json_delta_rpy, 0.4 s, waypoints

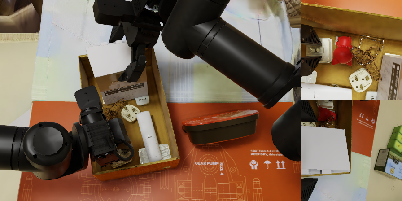R 522 109 152, -16 48 -86, 97 25 -4, 108. L 321 106 50, 0 0 -100, 37 -93 0, 22. Camera 152 -5 851, 36 3 -93, 2 -100 -3

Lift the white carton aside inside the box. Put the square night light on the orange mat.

{"right": {"position": {"x": -0.7, "y": 1.8, "z": -0.5}, "rotation": {"roll": 0.0, "pitch": -0.1, "yaw": 0.1}, "grip": 0.96}, "left": {"position": {"x": 0.2, "y": 1.1, "z": 0.1}, "rotation": {"roll": 0.1, "pitch": 0.0, "yaw": 0.2}, "grip": 0.18}}
